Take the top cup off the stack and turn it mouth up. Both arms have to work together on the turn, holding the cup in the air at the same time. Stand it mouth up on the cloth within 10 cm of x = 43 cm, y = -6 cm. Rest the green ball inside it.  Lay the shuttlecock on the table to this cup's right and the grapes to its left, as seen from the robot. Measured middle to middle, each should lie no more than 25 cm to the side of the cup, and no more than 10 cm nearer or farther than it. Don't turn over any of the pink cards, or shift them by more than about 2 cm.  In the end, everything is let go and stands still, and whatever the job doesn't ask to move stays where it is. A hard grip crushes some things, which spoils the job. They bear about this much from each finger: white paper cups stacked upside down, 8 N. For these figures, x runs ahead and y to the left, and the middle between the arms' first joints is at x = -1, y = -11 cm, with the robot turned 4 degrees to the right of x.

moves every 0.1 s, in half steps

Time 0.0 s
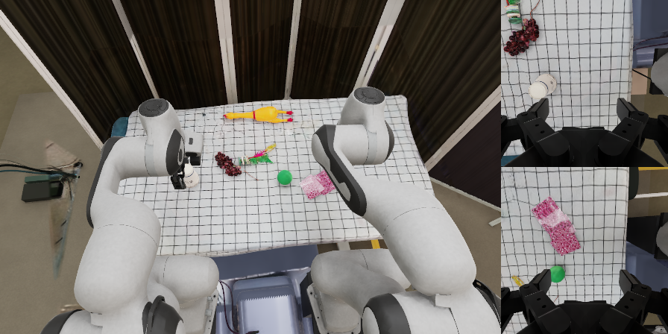C561 R564722370499600500501500400085e569637252 L442723364502600500501500400085e444638246

L499514514499500510500
L498530530498498522500
L496550550497496536500
L493570564496494548500
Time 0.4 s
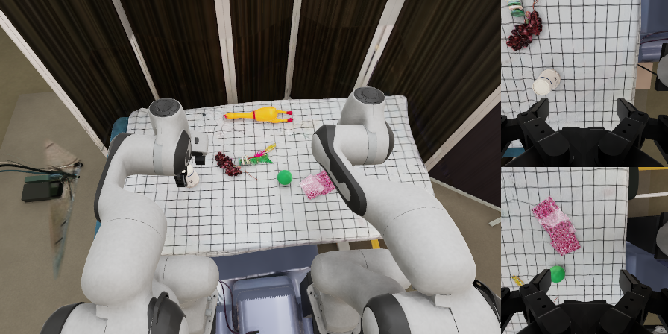C561 R564722370499600500501500400085e569637252 L442725368492600502501502400085e445637250

L492562554493496538500
L491564559493496540500
L487562567492494544500
L488546555495494534500
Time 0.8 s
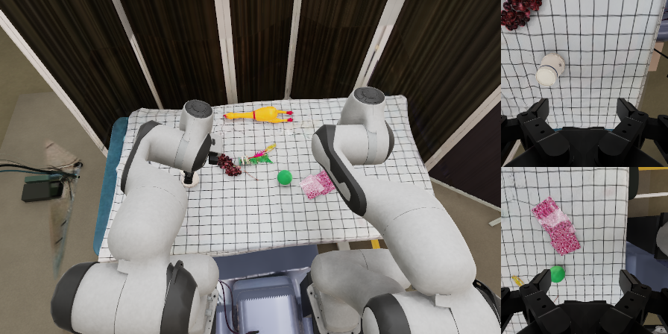C561 R564722370499600500501500400085e569637252 L441734375471596499503500400085e449632263

L493552562495496536500
L491558567495496540500
L492546555497496532500
L497556562495494534500
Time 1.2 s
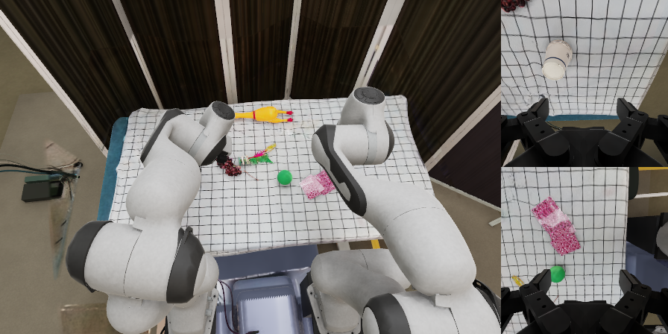C561 R564722370499600500501500400085e569637252 L441740382455589498504500400085e451630278

L495562568495494540500
L494548556495494534500
L495560560495494534500
L491568563495494538500
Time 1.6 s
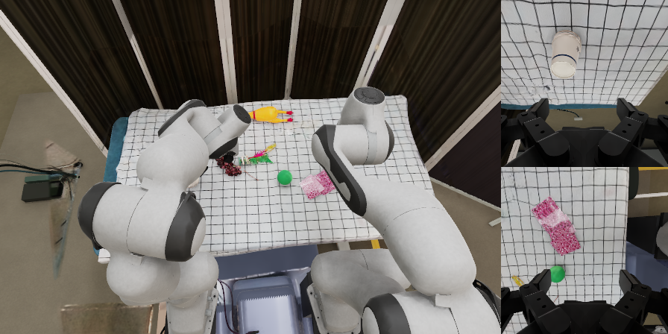C561 R564722370499600500501500400085e569637252 L440747389439579496506500400085e449631296

L490556553497494532500
L490564547496496530500
L487564541498496528500
L485558535498496528500
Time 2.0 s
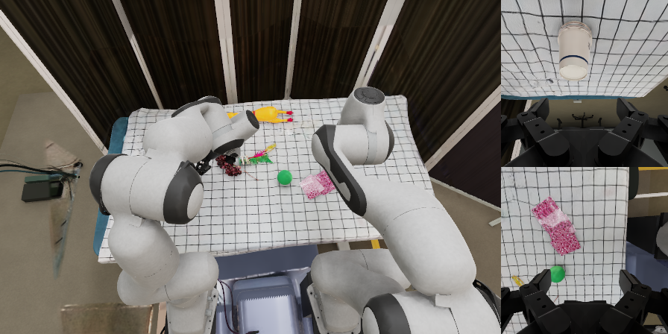C561 R564722370499600500501500400085e569637252 L437755394429570494508499400085e447635313

L490552529498498526500
L492542525498498520500
L490534521501498516500
L487528517501500514500
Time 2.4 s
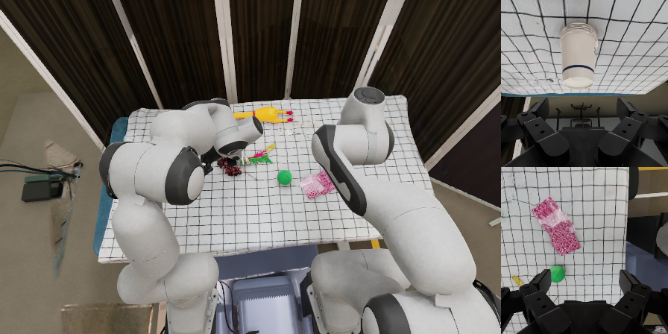C561 R564722370499600500501500400085e569637252 L436762397423564492509499400085e446640323

L485522515501500512500
L487520511501500512500
L487520511501500512500
L489522511501500512500
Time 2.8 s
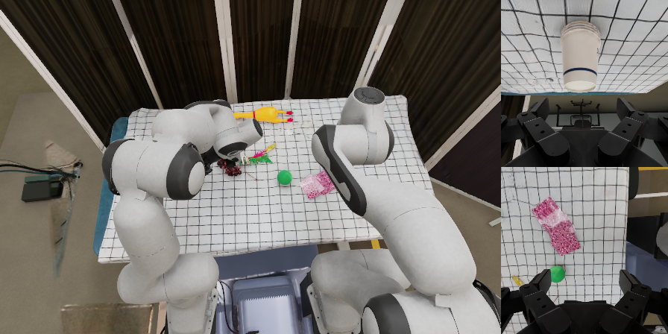C561 R564722370499600500501500400085e569637252 L435764397421561492509499400085e446641326

L489522511501500510500
L491518509501500508500
L493512509501500508500
L495506510502500506500
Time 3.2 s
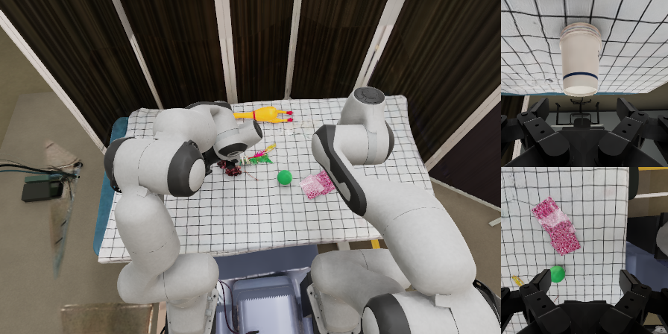C561 R564722370499600500501500400085e569637252 L434766397420560491510499400085e446643328

L495504510504502506500
L495504510504502506500
L495504508502502506500
L498504506
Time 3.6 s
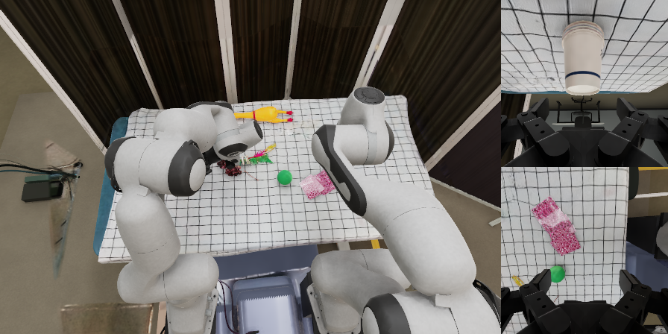C561 R564722370499600500501500400085e569637252 L434766398419559493509500400085e446643329

L500504504
L500504504
hold
hold
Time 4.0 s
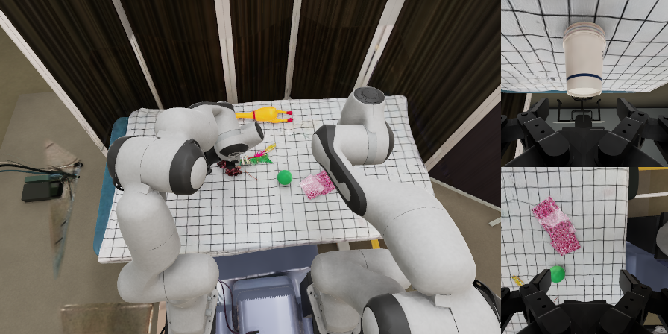C561 R564722370499600500501500400085e569637252 L434767398419558493509500400085e446644330

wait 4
L484510497
L470524494
L456536492
L455544488
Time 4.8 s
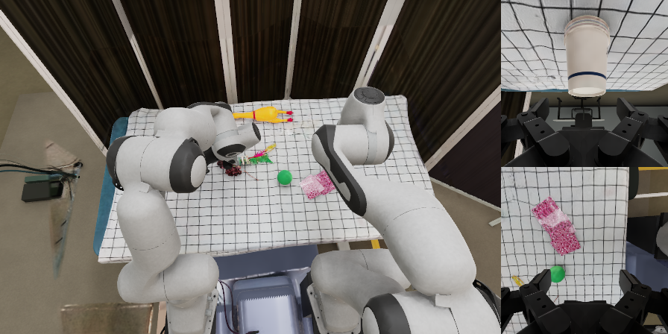C561 R564722370499600500501500400085e569637252 L430768399418556492509500400085e446645331

L459546487
L467540485
L475532488
L481526488
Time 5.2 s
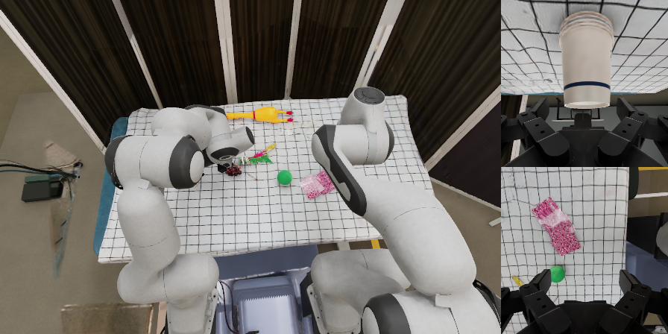C561 R564722370499600500501500400085e569637252 L425773398418556492509499400085e444646333

L485522491
L485520491
L485520491
L483522489
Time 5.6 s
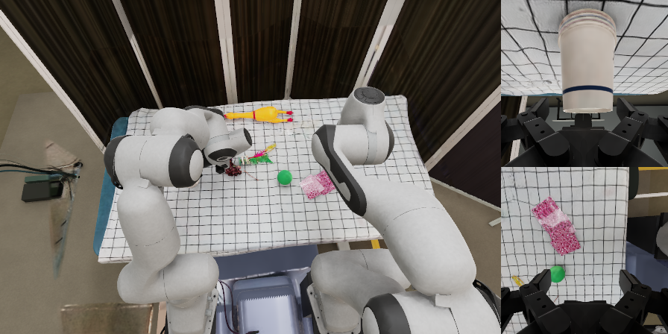C561 R564722370499600500501500400085e569637252 L423775398418556492509499400085e443647334

L485520489
L491518489
L495514490
L499512492
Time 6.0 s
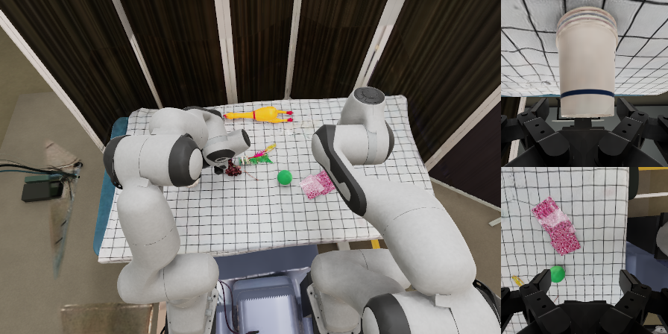C561 R564722370499600500501500400085e569637252 L421776398418556492509499400085e443647334

L499510492
L499510492
L497508492
L496502494
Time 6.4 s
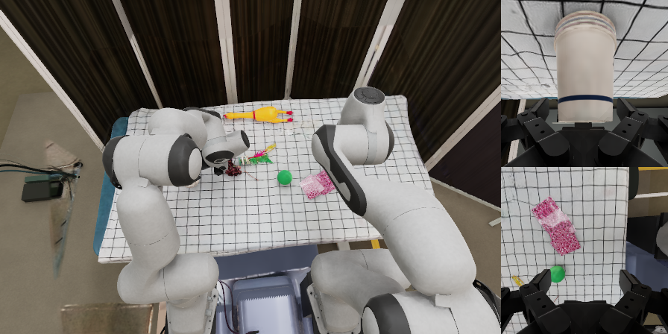C561 R564722370499600500501500400085e569637252 L421777397419558492509499400085e442647334

L498498496
L502494498
L504494500
L504492500
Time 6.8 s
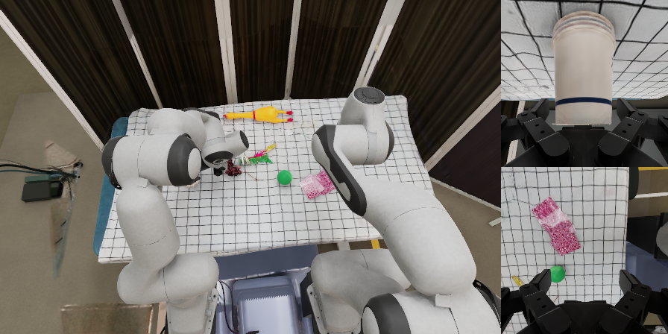C561 R564722370499600500501500400085e569637252 L421778397419558492509499400085e442647334

L502492500
L500492500
L500494498
L498496498
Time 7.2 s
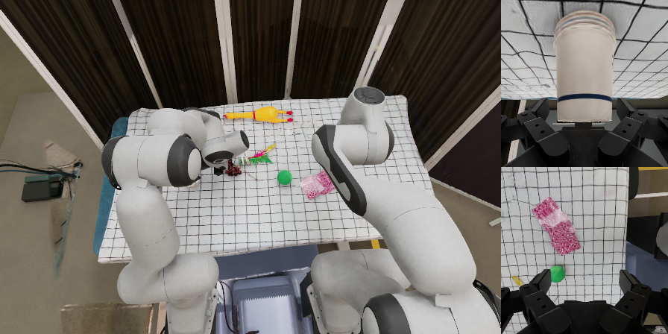C561 R564722370499600500501500400085e569637252 L421777397419558493509500400085e442647334

hold
hold
hold
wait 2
L500502500500500500464
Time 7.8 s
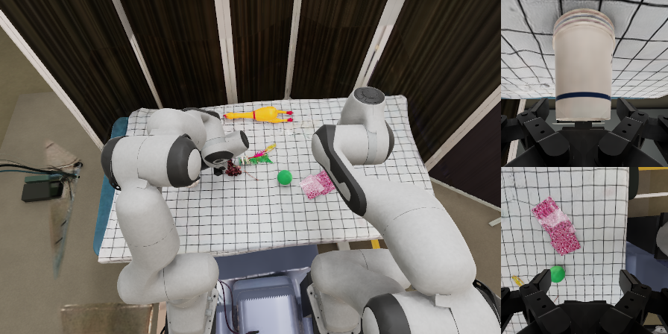C561 R564722370499600500501500400085e569637252 L421777397419558493509500400085e442647334

L502502500500500500464
L502502500500500500465
L500502500500500500480
L500502500500500500495
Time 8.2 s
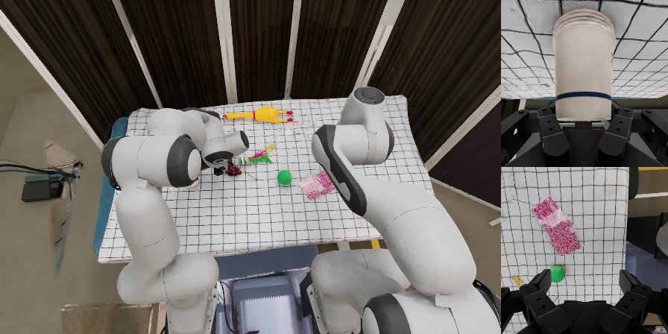C561 R564722370499600500501500400085e569637252 L421777397419558493509500400049e442646333

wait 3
L500488500
L500474500
L500442500
L500410498
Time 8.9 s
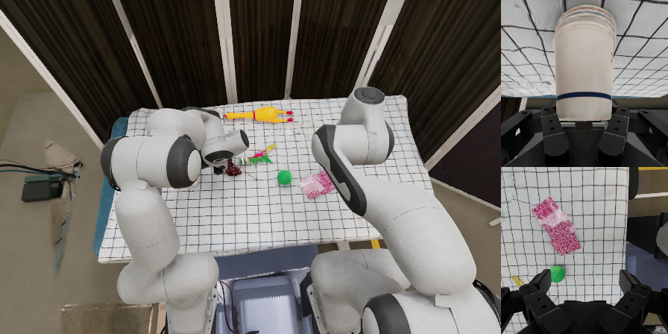C561 R564722370499600500501500400085e569637252 L421774398419558494508501400049e443645331

L500380494
L503362488
L503372484
L503390482
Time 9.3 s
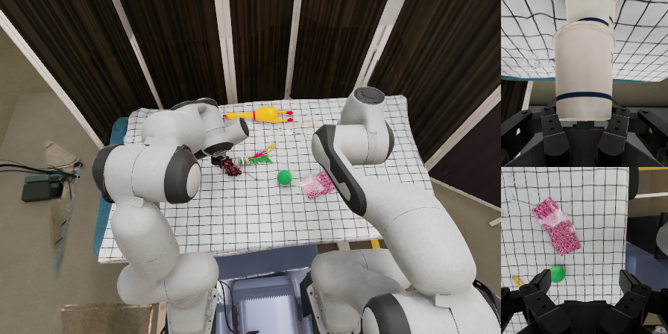C561 R564722370499600500501500400085e569637252 L421756400418557495507502400049e444639321

L504432478494496498500
L504468478494496498500
L506492480492496495500
L507504483492494495500
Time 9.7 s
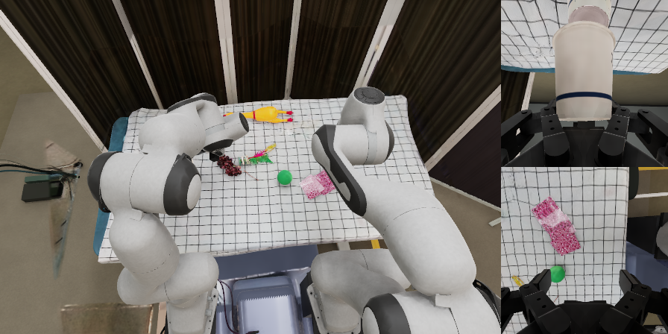C561 R564722370499600500501500400085e569637252 L420749399417556496507503400049e445636315

L507504485492494495500
L507502487494494496500
L507500493494496496500
L504498496
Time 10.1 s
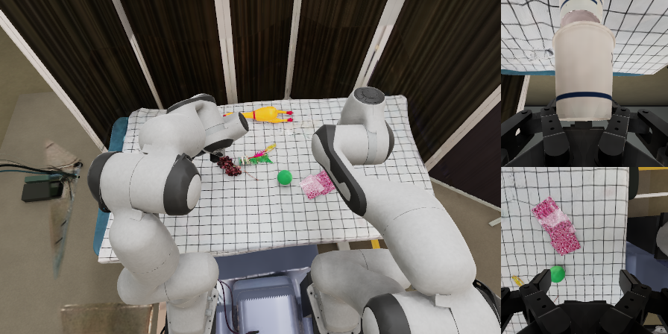C561 R564722370499600500501500400085e569637252 L421750397419558493509500400049e445636315

L504496500
L502494504
L502494506
L500496504
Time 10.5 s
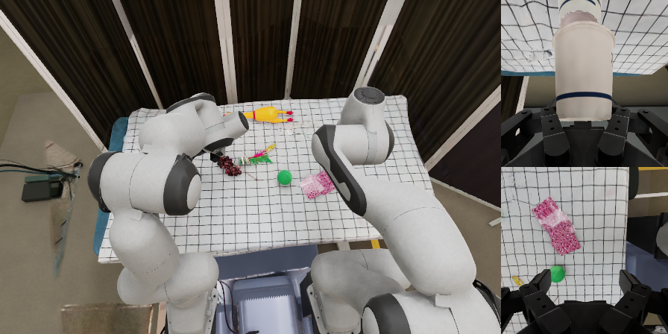C561 R564722370499600500501500400085e569637252 L421750397419558492509499400049e445636315

hold
hold
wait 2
R479506506499500512500 L514500497501500488500
R459512513498500526500 L529500494504500474500
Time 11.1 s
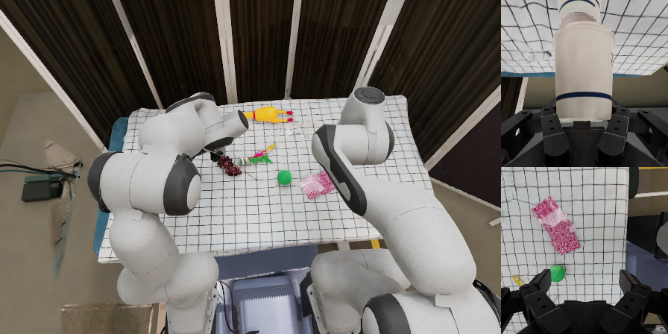C561 R563722370497600500501500400085e569637252 L422750396421560491510499401049e445635314

R434518521499498540500 L543498495505502458500
R422526528496496550500 L547494492508502450500
R413532531496496554500 L545490486510504449500
R411536531494496556500 L546492480510504449500
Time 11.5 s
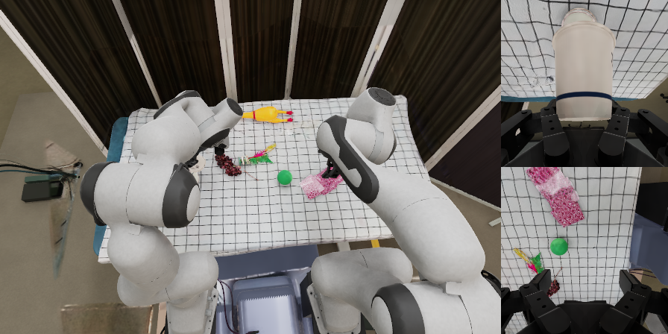C561 R552723373472596500502500400085e573635257 L431750397439579492510498401049e446633306

R411536533494496554500 L546496478510502449500
R411536533494496554500 L546498478510502447500
R411534533496496554500 L544500479510502447500
R413532533496496554500 L544502479510502447500
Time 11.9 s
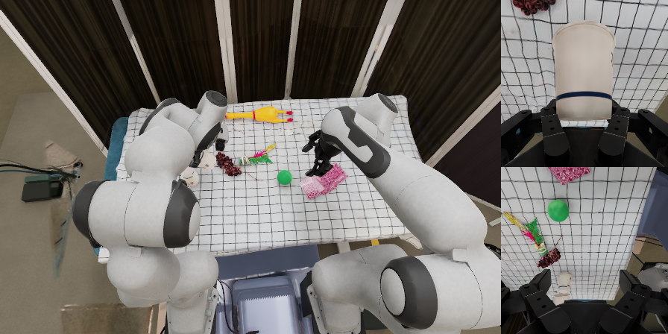C561 R539727377446584497504499400085e577632267 L440749395465594495510498400049e447630296

R415532533496496552500 L544502479510500449500
R415532535496498552500 L546502480508500448500
R415530537496498552500 L548500480508500448500
R417530539494496552500 L550500482510500449500
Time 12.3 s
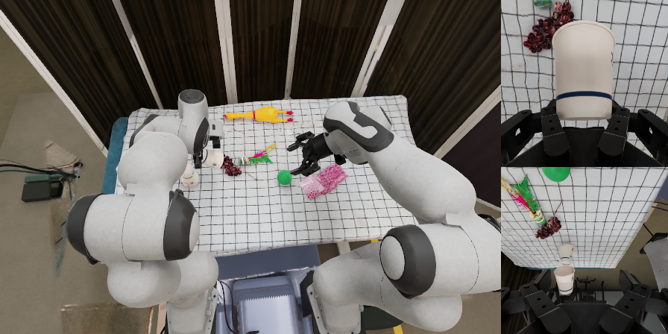C561 R526731380424565496505500400085e578630279 L448748393494600497509498400049e447630290

R417530537494494552500 L552500482510500449500
R417530539494494552500 L552500480510500449500
R416532541496496550500 L550502480508500450500
R416534541496496550500 L550502480508500450500
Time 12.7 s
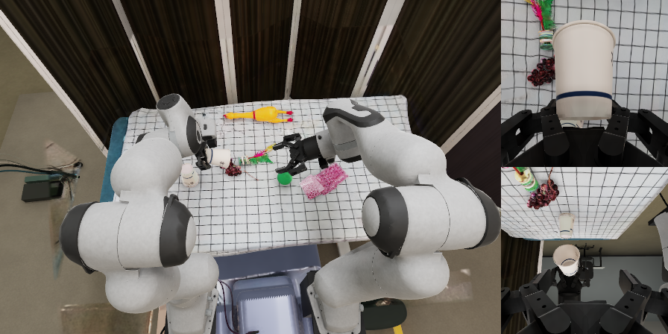C561 R513733384409541494506499400085e572630296 L457748392524597501509499400049e445629287

R414534541496496550500 L550502480508498450500
R412536541496496552500 L550502478506498448500
R413534535496496544500 L540502477503498458500
R419532530499496534500 L530502478503500468500
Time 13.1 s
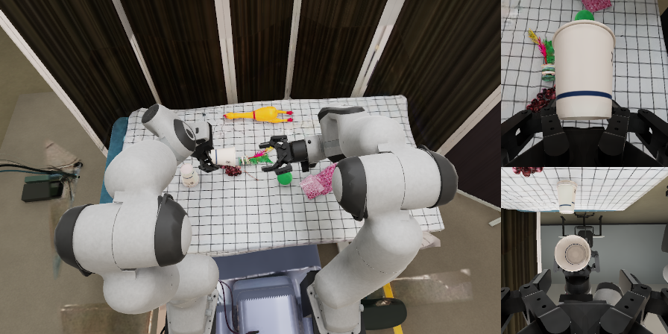C561 R501736388402516493507499400085e563634314 L464747391548588505509501400049e444629287

R426526522500496526500 L522504482500500478500
R436514517500498522500 L517506485499500482500
R447506514501498518500 L513508487499498486500
R465502511501500512500 L507510487499498490500
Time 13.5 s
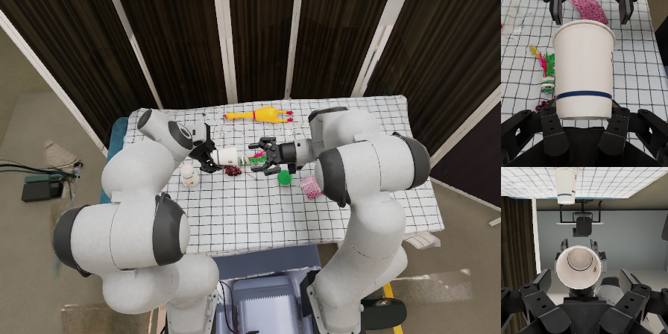C561 R492739389401506491509499400085e557639324 L467746390556582506509501400049e443629287

R471502508499500510500 L503512488
R475502506499500508500 L501514488
R474502504499500508500 L499514490
R472504504502500506500 L499514490
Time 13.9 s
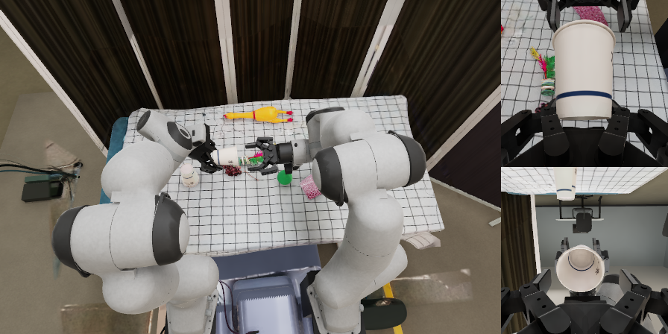C561 R490738390400503491509499400085e556639325 L468746390558581506509501400049e443629287

R470506504502500506500 L499514490
R470506504502500506500 L499512490
R474506504 L498510494
R482506505 L498506498
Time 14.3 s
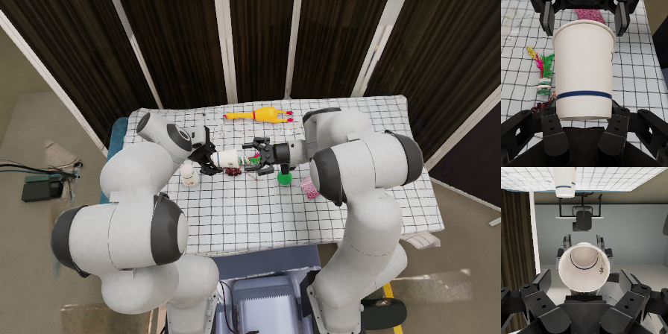C561 R487738389400502491509499400085e555640325 L468747388558581505509500400049e442629287

R486506505 L498504502
R490506505 L498502504
R490506505 L500502504
R490506505 L500502504
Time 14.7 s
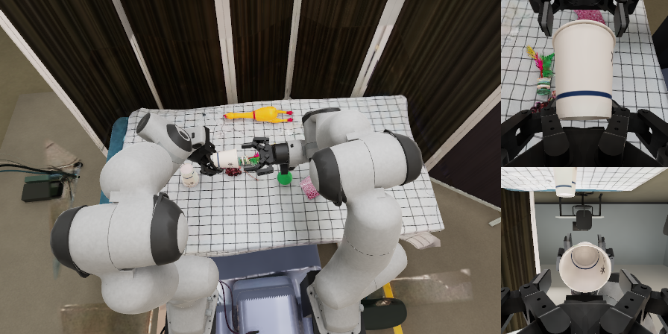C561 R486738390400501491509500400085e555640326 L467747388558581505509500400049e442629287

R492506503 L500502504
R494506504
R496504502
hold
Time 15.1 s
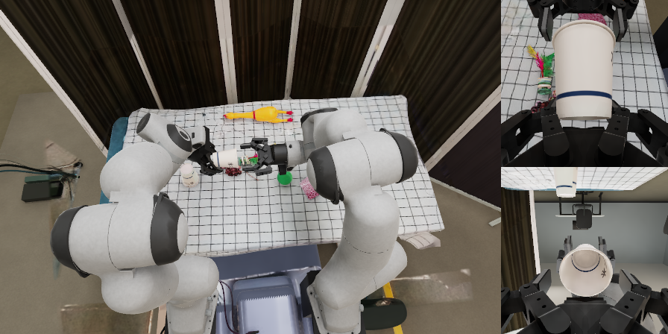C561 R485739390400500491509500400085e554641327 L467747388558581506510500400049e442629287

hold
R502496500
R502496500
R502496498
R502496498
R502496498
R502496498
R502496498
R488496497
R474496496
R460498493
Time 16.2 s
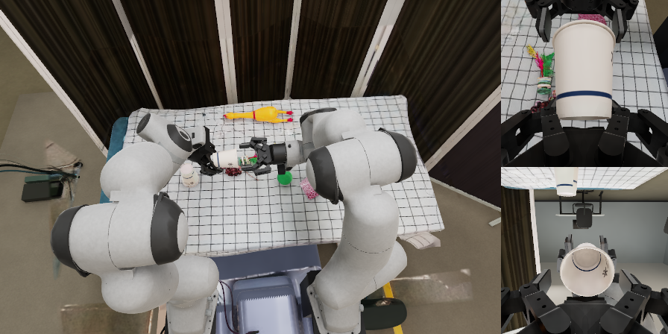C561 R484739390400499491509500400085e553641327 L467748388558581506510500400049e442629287

R456500492
R458504493
R466504495500500498500
R474504500
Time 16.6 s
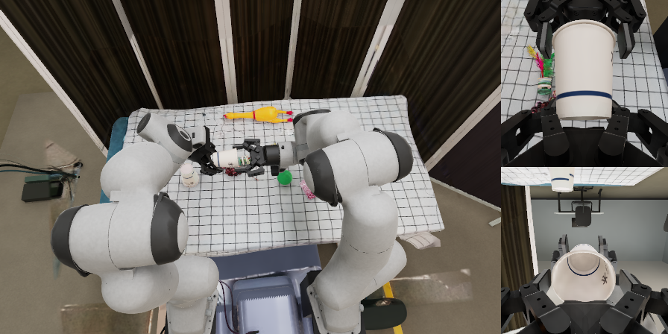C561 R478738388400498490510500400085e552641327 L467747389558581506509500400049e442629287

R480506502
R482508503
R480508502
R478510502
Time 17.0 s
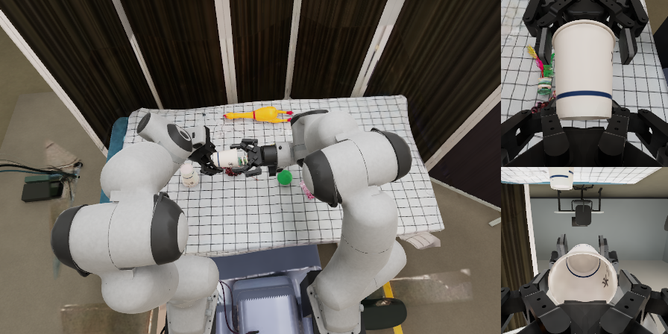C561 R476738388400498491509500400085e551641327 L467747389558581506509500400049e442629287

R480510502
R486510503
R492510503
R496510506
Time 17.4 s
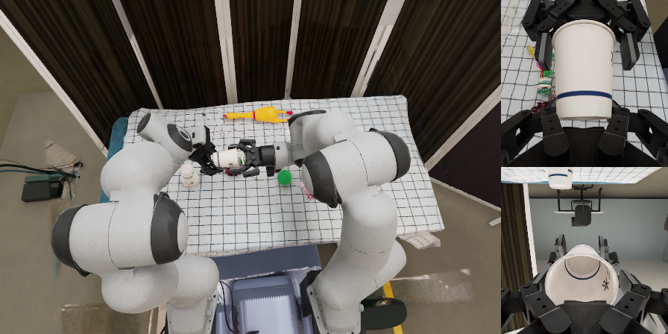C561 R474738388400498490510500400085e551641326 L467747389558581506509500400049e442629287

R496510506
R496508504
R496506502
R496504502
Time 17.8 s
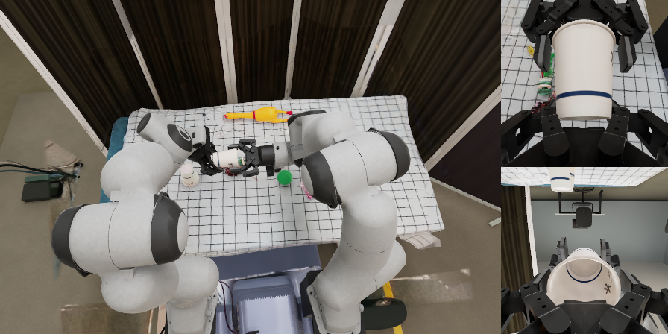C561 R474739388400499491509500400085e551641326 L467747389558581506509500400049e442629287

hold
hold
hold
hold
R500502500498500500483
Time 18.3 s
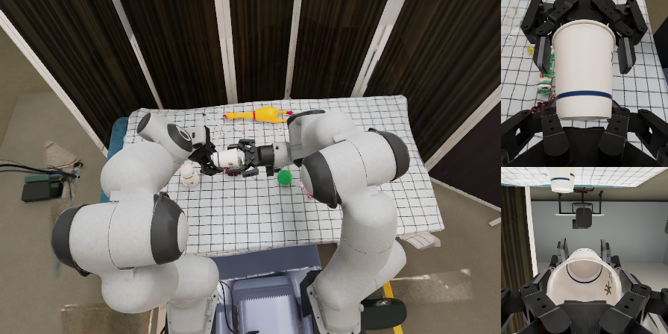C561 R474739388400500491509500400084e550641326 L467747389558581506509500400049e442629288

R500500500498500500483
R500500500498500500485
hold
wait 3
R498498498
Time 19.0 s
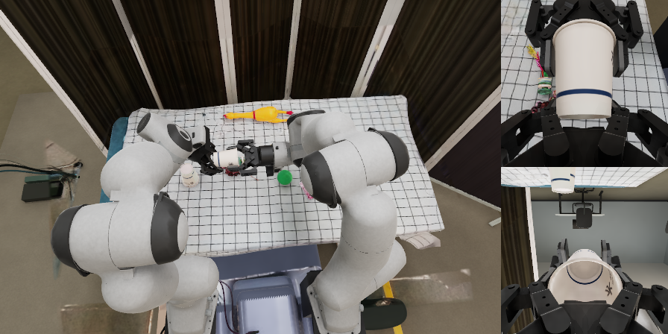C561 R474739389400500491509500400068e550642327 L467747389558581506510500400049e442629288

hold
hold
hold
hold
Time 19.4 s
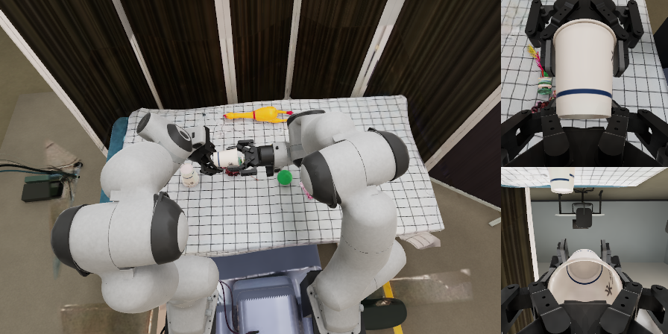C561 R474739389400500491509499400068e550642327 L467747389558581506510500400049e442629288

L500498500500500500536
L500498500500500500536
L500498500500500500535
L500498498500500500523
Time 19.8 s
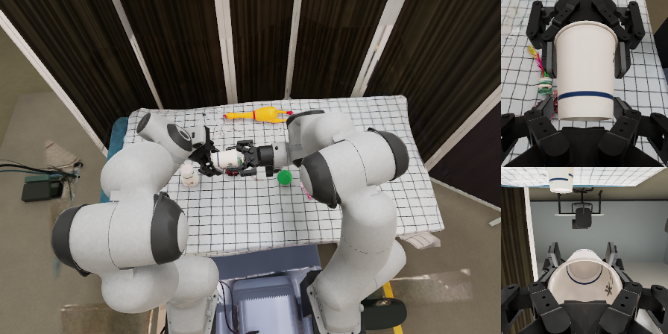C561 R473739388400500491509499400068e550642326 L467747389558581506510500400080e442629288

R502510498501502488500 L488498497500500500510
R502520494500504476500 L476496496
R501528488499504462500 L450494494500504502500
R502526478498504454500 L430492492500508504500
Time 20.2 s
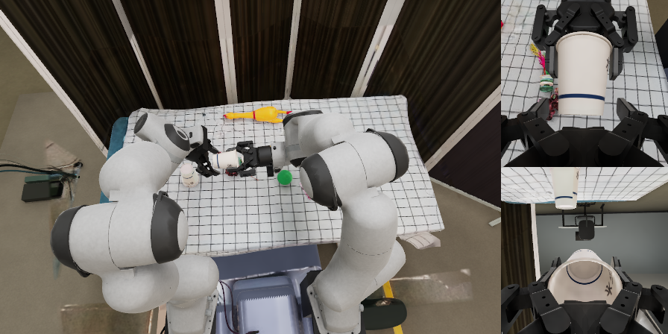C561 R473745390401512493506497400068e550640324 L464747389558581507511500401085e442629288

R505522468498504448500 L420498498503518510500
R509522463498504446500 L417504503505526516500
R513524459498504446500 L431514509506534521500
R515526457498504448500 L445522514506538523500
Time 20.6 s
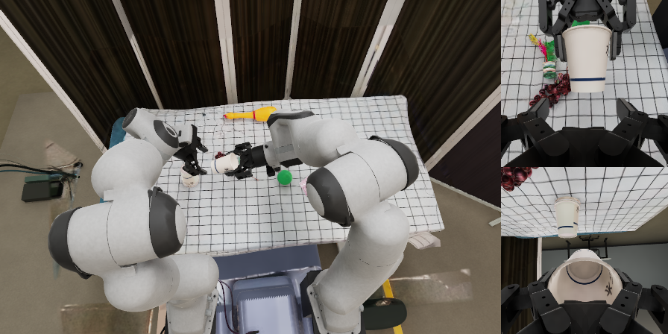C561 R471750388408540496501494400068e551636315 L454747390553585504501505400085e441629289

R517532459498504448500 L455530516506540523500
R517536461496504446500 L458532519504540522500
R517538463496504446500 L458534521506540525500
R517538465498504446500 L458532523506540525500
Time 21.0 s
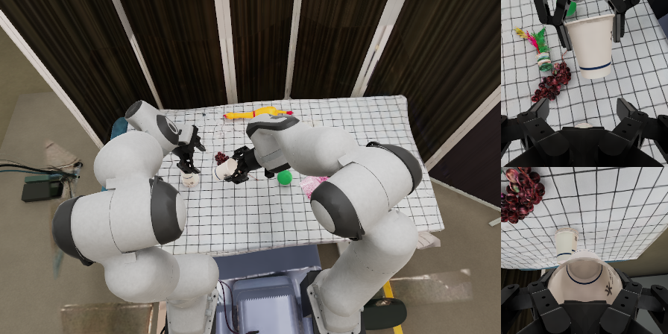C561 R472755385421561498496492400068e551634310 L449750393546589499485507401085e440630294

R517538467498504446500 L460532525508540525500
R517538467498504446500 L462530525508540527500
R517538469498504446500 L464530525510540527500
R518540471498504446500 L466530525510540527500
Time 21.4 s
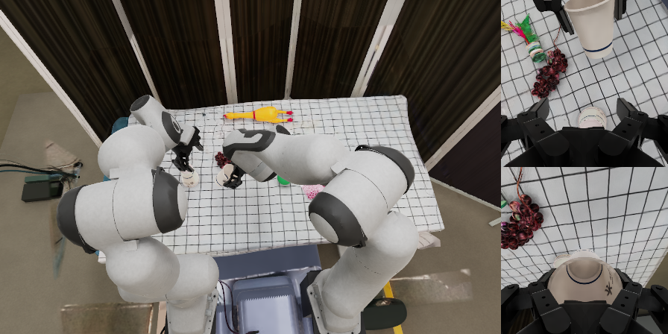C561 R472761381444583499490493401068e549634307 L444754396534594496465509407085e440631300

R518546473498504446500 L466528525510540527500
R520552476498504446500 L466528525508540527500
R520560480498504446500 L464528525508540525500
R521566484499504444500 L464528527508540525500
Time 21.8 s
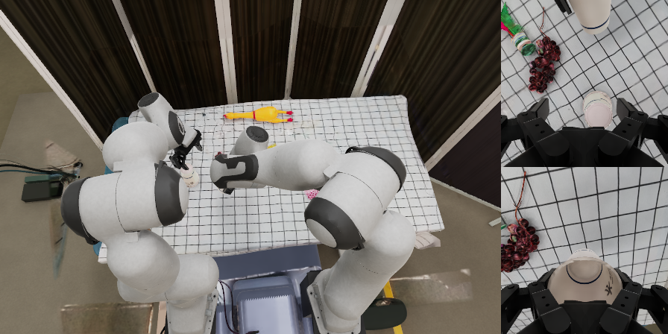C561 R473767377469595499486495401068e545635307 L440758400523597495448508415085e440632304

R521574492500504446500 L464528527510540525500
R516576499500502450500 L468524526508536525500
R514568503499502460500 L474518520506530521500
R515560509498500470500 L479516516507528519500
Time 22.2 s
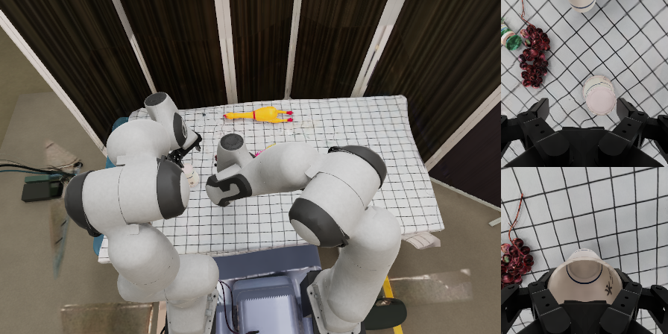C561 R473775375490600500482499402068e538638309 L436761403513599496435506424085e440633307

R517552511500498478500 L479512516507526517500
R519544512499498482500 L479512514505522514500
R519536510499498486500 L481510513505520512500
R517530509499498488500 L483510511503518512500
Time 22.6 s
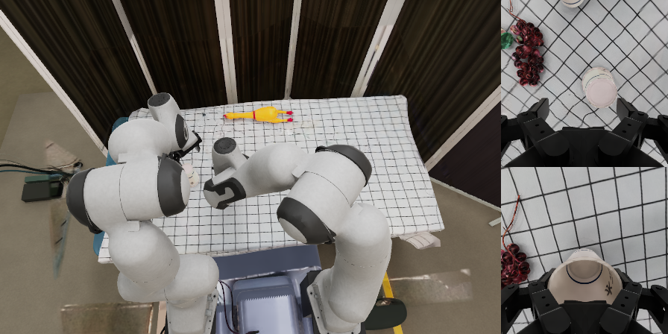C561 R473781375496600500482500402068e533641311 L434763404509600497429504430085e440633309

R517522507499498488500 L485506509503516512500
R517522507501498490500 L483508511503516512500
R518522505501498490500 L483508513505518514500
R518524505499498492500 L481510515505520514500
